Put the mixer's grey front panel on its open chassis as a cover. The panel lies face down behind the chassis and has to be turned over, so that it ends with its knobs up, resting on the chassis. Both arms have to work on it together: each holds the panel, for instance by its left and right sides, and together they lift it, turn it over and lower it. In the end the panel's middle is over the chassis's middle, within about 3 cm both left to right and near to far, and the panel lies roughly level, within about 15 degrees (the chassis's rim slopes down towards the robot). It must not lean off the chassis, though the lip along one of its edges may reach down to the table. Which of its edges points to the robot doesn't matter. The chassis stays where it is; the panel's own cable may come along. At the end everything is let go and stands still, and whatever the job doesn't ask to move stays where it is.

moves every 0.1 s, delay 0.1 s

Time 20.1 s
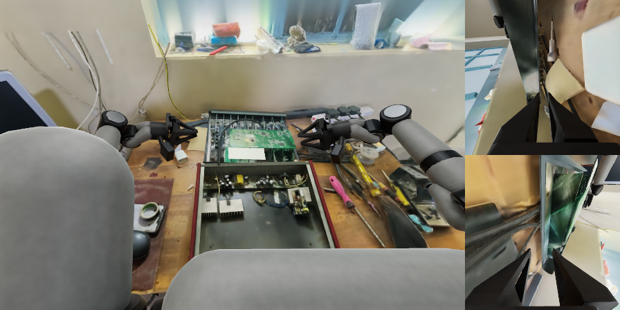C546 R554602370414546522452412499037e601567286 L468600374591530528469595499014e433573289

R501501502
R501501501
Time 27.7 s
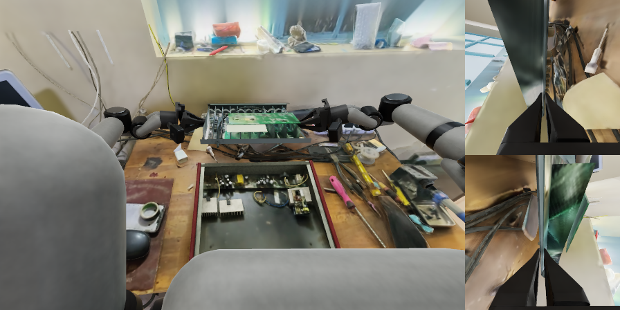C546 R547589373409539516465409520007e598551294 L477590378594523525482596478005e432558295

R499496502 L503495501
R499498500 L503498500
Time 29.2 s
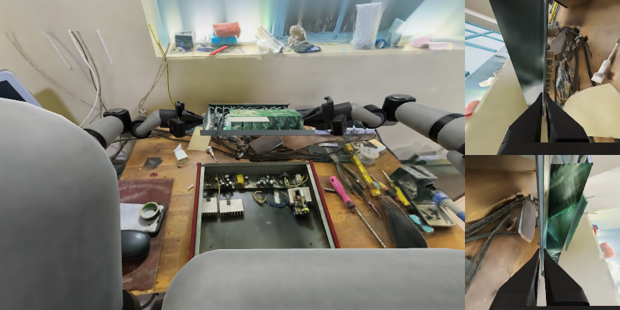C546 R548585372407534512473412539006e592542298 L478587377595522522489591460005e435548298

R496469501485502505495 L499474498485499498496
R498474499484502504495 L502477497485500499497
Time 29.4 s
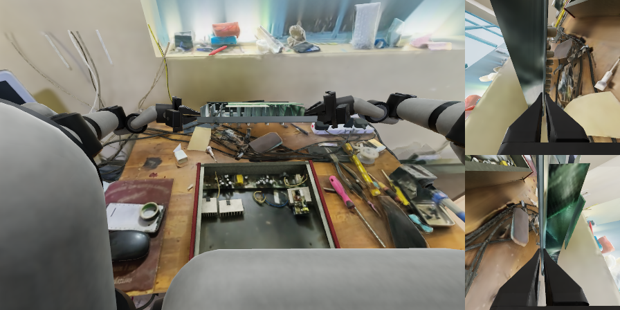C546 R547579373406532511477415548006e589538300 L477581376595521522493586450004e437542299

R499477495481502505495e530492477 L503481494483500499497e476486480
R500479491481502504495e529489477 L503485489482501498497e470486476
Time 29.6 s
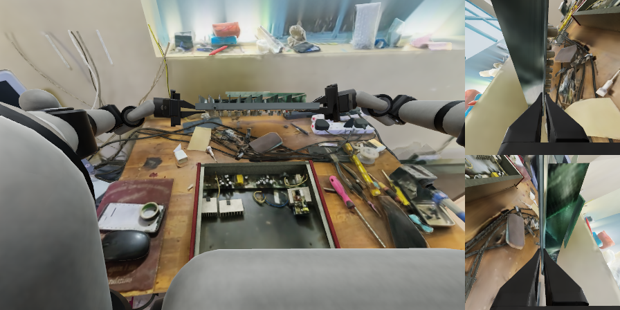C546 R548574373405529510482422560005e593535296 L477577376595522521496579439004e434539296

R499484488482501503496 L501487485482501499497
R498487488482501502496 L501489484482500499497
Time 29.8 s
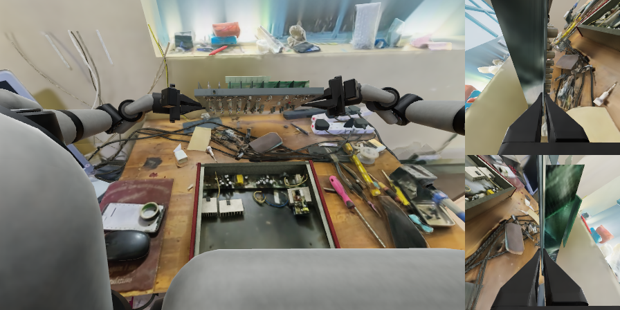C546 R548570371404527508487431571005e598533292 L477575374596522519498570429004e429535292

R499485488483501501496 L501486484483500500497
R498483487483501501496 L501483484483500499497
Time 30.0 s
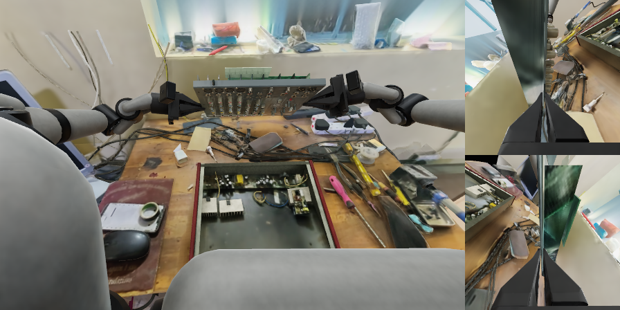C546 R548567369404526507490441580005e600529288 L477573371596523517500560420004e426531288

R498484486483501501496 L501483482483501499497
R499486484483501500496 L502485481483501500497
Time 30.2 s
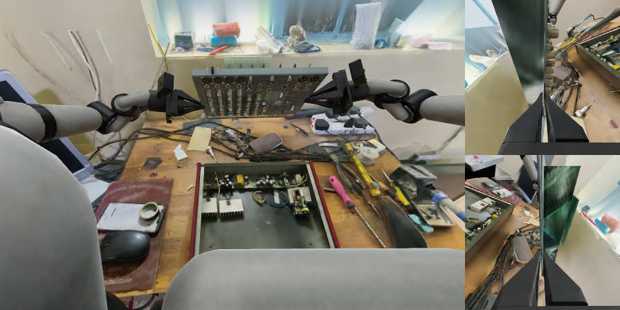C546 R548564367403525507494452588004e602525285 L477571369596523516503549413004e424527284

R499487482483500499496 L502484479483501500497
R499485480483500499497 L502483477483501500497
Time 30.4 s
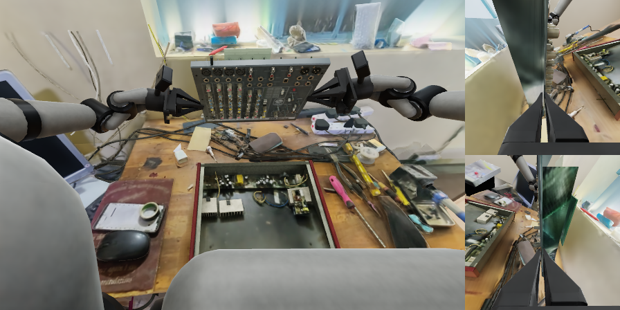C546 R548562365403525506497464593004e604521281 L478569365596525513504536407004e422523280

R498485478483499499497 L501482475483501499497
R499486477483499500497 L501483474482501499497
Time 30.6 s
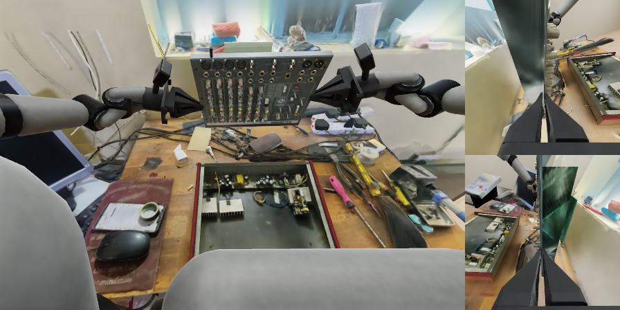C546 R548559361404526505499477597004e605517277 L478566361596525512506523403004e421519276

R499489476483498499497 L502486472482502500497
R500492476482498499497 L502489471482502500497
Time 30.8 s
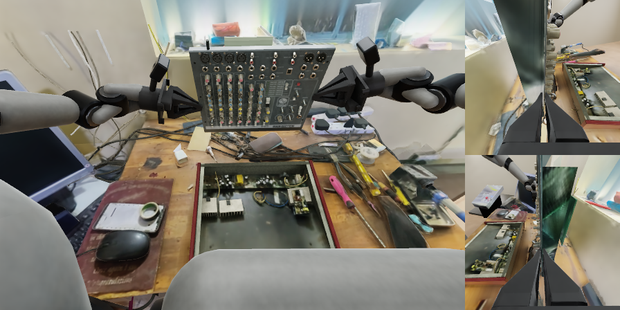C546 R548558357404526502500491600004e606513273 L478565356596526509507509401004e420515272

R499494475482497499497e505492483 L502491469482503499497e493490477
R499495473482497500497e506494484 L502493468482503499497e493492477
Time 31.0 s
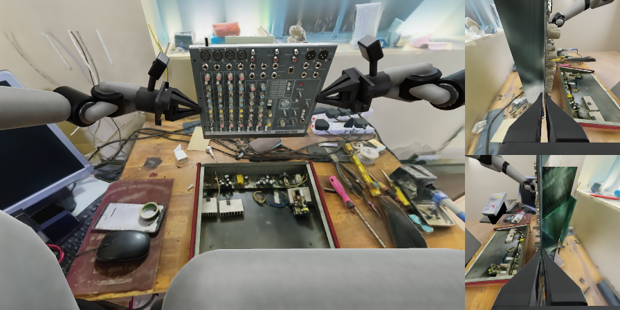C546 R548557353404527499501505600004e607511269 L478564351596527506507495400004e419513268

R499496471483496500497 L501493466483503498497
R499497470482496500497 L502493465482503498497
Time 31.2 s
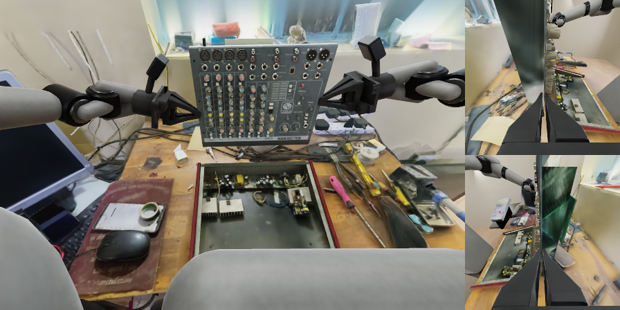C546 R549557348404527496501518598004e608510266 L479564345596527502507482402004e418511263

R499495470482496500496 L502492466481503498497
R499495471482496501497 L502490467482503498497
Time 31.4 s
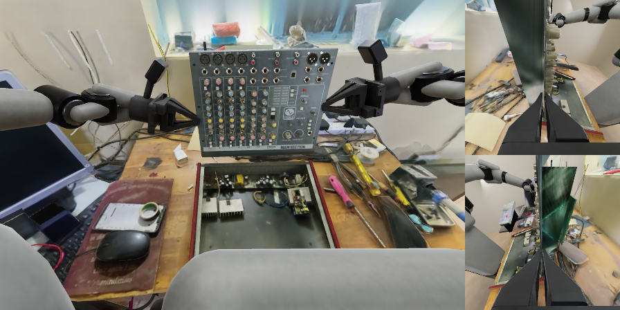C546 R549557343404527492501532595004e608508263 L479564339596526499507469405004e417509260

R499497471482496501497 L502492466482503498497
R499499471481496501497 L502494466481503497497
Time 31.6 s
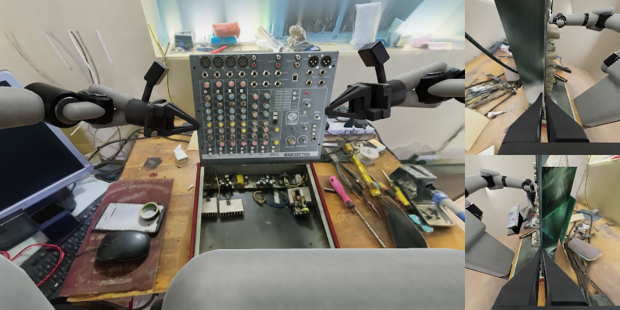C546 R549557338404526489501544590004e608507261 L479564333597526495507456410004e417507257

R499502471481497501497 L502497467481503497497
R499505472482497502497 L502499468481502497497
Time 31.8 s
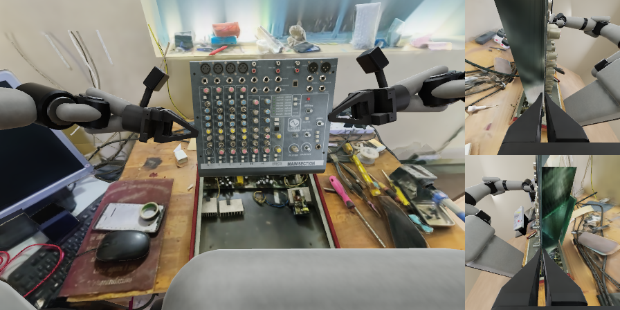C546 R549559333404525486502556583004e608506259 L479565327597524492507444417004e417506254

R499507473481497502496 L502500469481502497497
R499507474481497502496 L502501470481502496497
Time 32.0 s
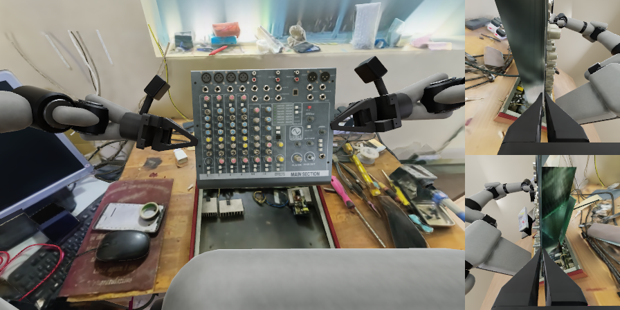C546 R549561328404523483503567574004e608506258 L480567322597523489508434426004e417506252

R499506476481497502496e504505498 L502501472481501496497
R499508476480498501496e505506499 L502502473480501497497
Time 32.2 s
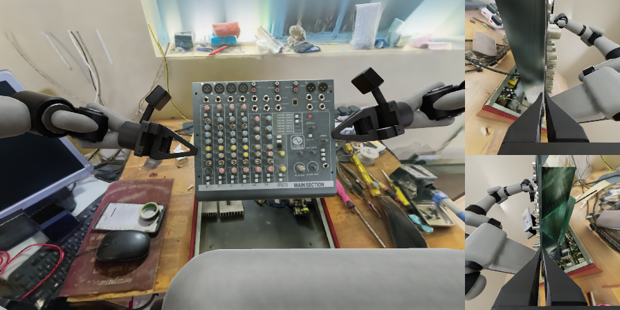C546 R549563324404522480504576565004e608506258 L480569317597522487508424435004e417506251

R499511478480499500496 L502504475480500498497
R499514479480500499496 L503505476480499498496
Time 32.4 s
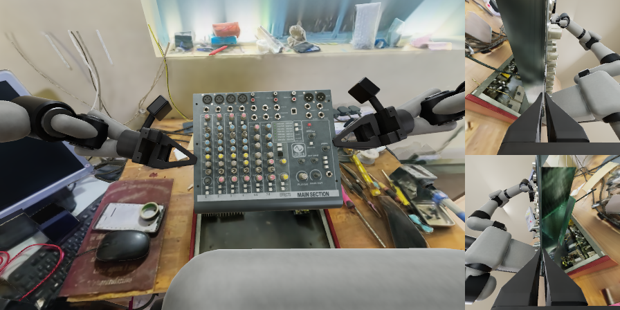C546 R550566320405521478506584554005e609507258 L480571312597521485510416446005e417506251

R499515482481501498496 L502507480480498500496
R498516484481501497496 L501508483481498502496
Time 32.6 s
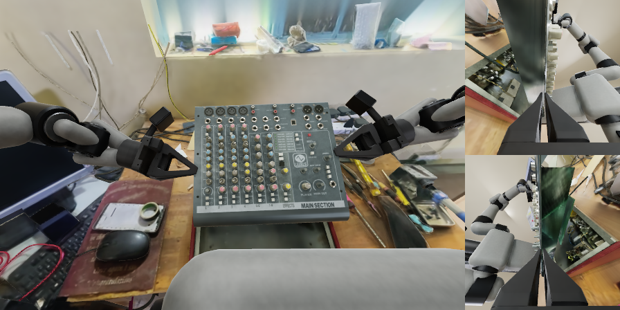C546 R550570317405521477510590543005e609507258 L480574309597521484512410458005e417506251

R499517488481501497496 L502508486481498502496e497507505
R499516491481501497496 L502508489481498502496e497508508
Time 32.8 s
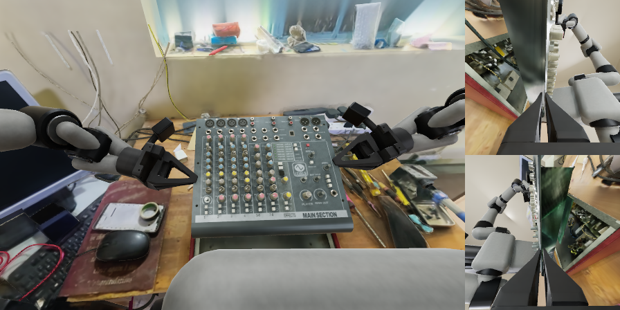C546 R550574314406523476515594531005e608508260 L480577306596523483518406470005e417507252

R499518493481501496496 L502510491480498502496
R498519493481501495495 L501512492480498503496
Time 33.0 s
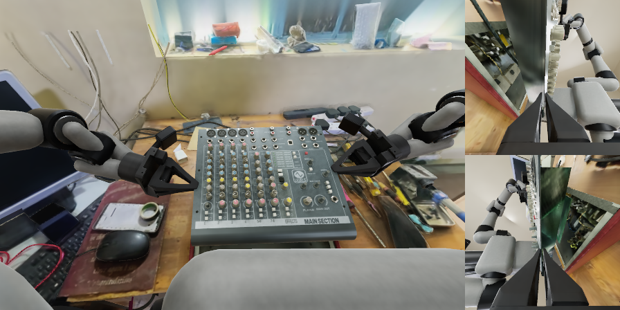C546 R550577313406524474520596518006e608509263 L480580304595525481522404483006e417508254

R499523496487501494495e501514515 L502516495486499504496
R499522498493501495495e502513511 L502517497492499503495
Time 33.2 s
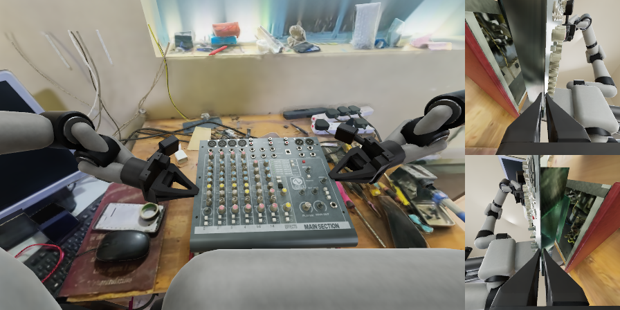C546 R550583312408529473527596510006e608511266 L480584304594528480527404492006e417509257

R498519498495501497495 L501516497494499503495
R498511498496500499494 L501509496495499501495
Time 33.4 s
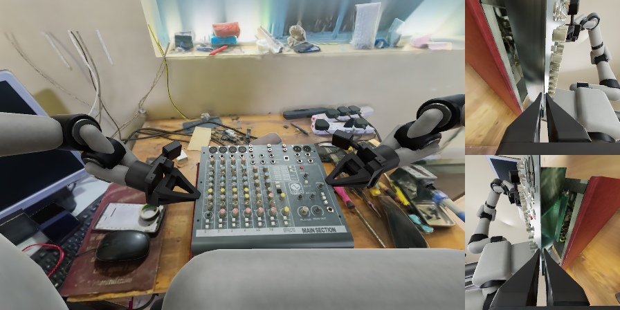C546 R550587312409532473532595508007e608512267 L480588303592532479532405494007e417510259

R498508500 L501506498497499499495
R499508499498500502494 L502505498497499497494
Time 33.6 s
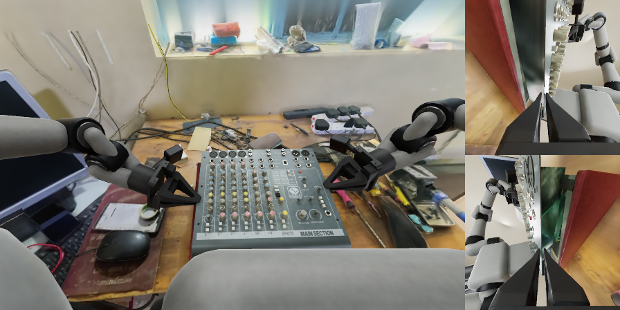C546 R550589312410534472533594507007e608513268 L480590304592534479534406494007e417511260

R499509499 L502506497497499498494
R499507499498501502494 L501504498497499498494
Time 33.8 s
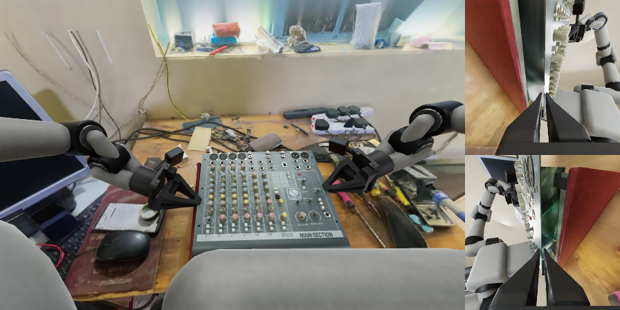C546 R550591311410534472534594506007e608514269 L480592303591535479534406495007e417512261

R499506500 L501502499498499497494
R499506500 L501503498498499496494
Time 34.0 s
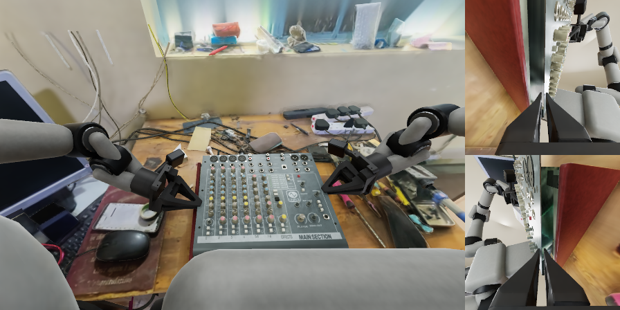C546 R550592311411535472534594506007e608515270 L480593303591535479535406495007e417512262

R499506500499500503494 L501504498498499496494
R498506500 L501505498498499496494
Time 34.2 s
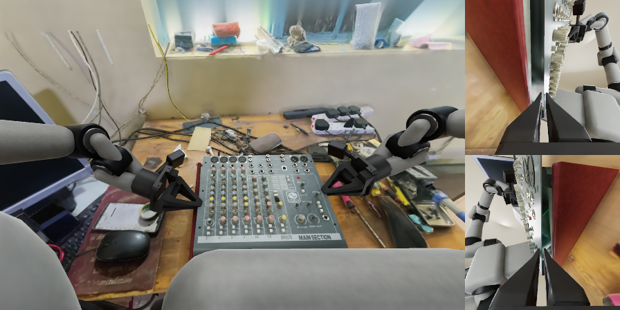C546 R550594311410534472534594505007e608515270 L481594303591534479534406496007e417512262

R498504500 L500503499499499497494
R498503501 L500503499
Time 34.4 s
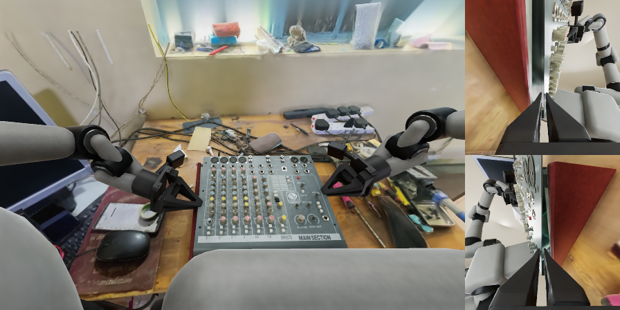C546 R550594311410534472534594505007e608515270 L481594304592533479533406496007e417513262

R498502501 L500503499
R498503500 L500502498
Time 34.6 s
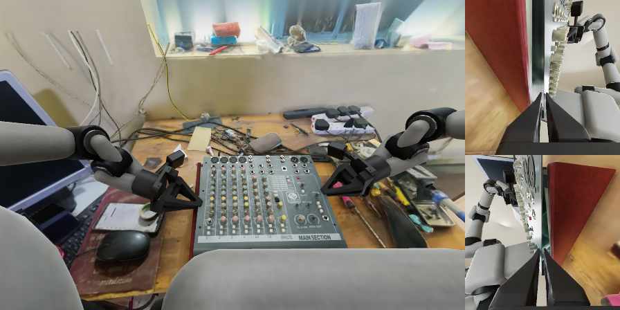C546 R550594311410534472534594505007e608515270 L481594304592533479533406496007e417513262

R498503500 L500502498
R498502500 L500502498
R498502500 L500502498
R498503500 L500502498
R498502500 L500502498
R498502500 L500502498
R498503500 L500502498
R498503500 L500502498
R498502500 L500502498
R498503500500500503516 L500503498499500498516
R498503500500500503516 L500503498499500498516
R500504500499500502513 L498504497498500498514
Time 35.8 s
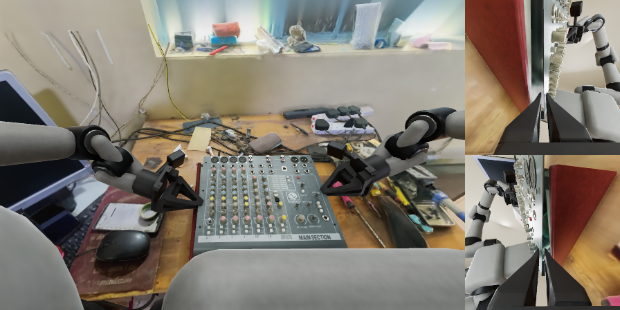C546 R548593312410533472532594506020e608516271 L482594304592532479532405494019e417513263

R509507499 L491504496497499500500
R517506500 L485503496
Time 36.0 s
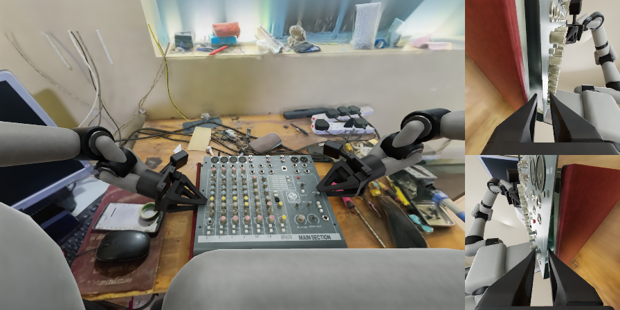C546 R548593312410532471531595506021e607516271 L483594304593531479531405495022e417513264

R500500500500500500500 L500500500500500500500
R500500500 L500500500
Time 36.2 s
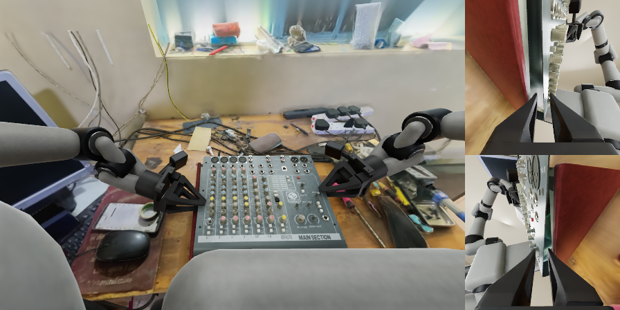C546 R549593312410532471531595506021e607516271 L482594304592531478531405495022e417513264

R502501498 L497501499
R508503500 L494502499
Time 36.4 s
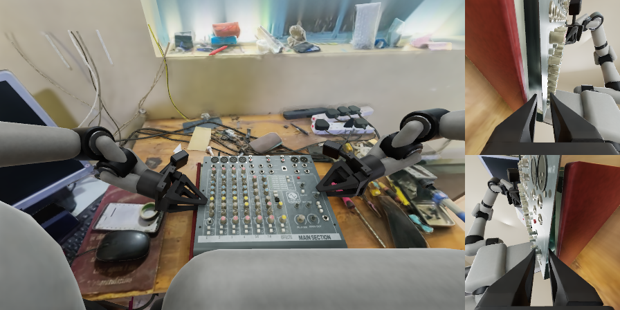C546 R547593311410531471531595506021e607516271 L483594304593531479531405495022e417513264

R507503500 L493502499
R507503500 L493502498
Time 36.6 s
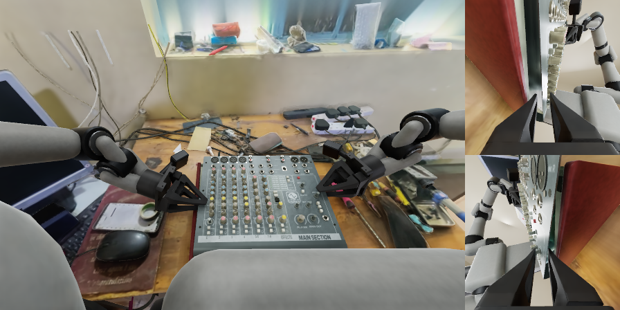C546 R547593311410531471531595506021e607516271 L483594304592531478531405495022e417513264

R515503500 L486502498
R523503501 L478502498
R529494502 L472493499
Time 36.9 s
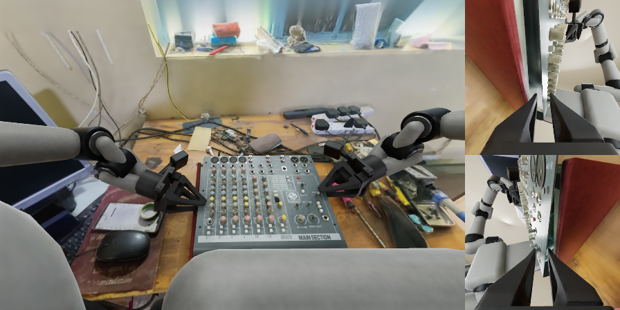C546 R550593311410531470530595507021e608516271 L481594303592531477530405494022e417513263

R531486501 L468485498
R528472502 L472471500
